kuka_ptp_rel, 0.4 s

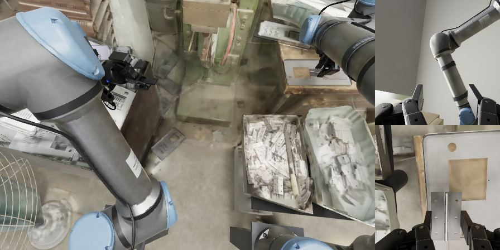R joints -95 -124 -85 -60 90 -96, 670 -439 66, 0 0 -100, 100 2 0, 37. L joints -58 -122 -94 -172 54 -74, 415 169 317, -29 -88 38, -12 -36 -93, 57. Camera 72 -2 761, 41 10 -91, 11 -99 -6

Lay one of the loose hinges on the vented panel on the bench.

R: PTP_REL {A1 -0.92, A2 -4.58, A3 6.54, A4 -1.92, A5 0.27, A6 -2.09}
R: GRIP(0.4)
L: GRIP(56.4)
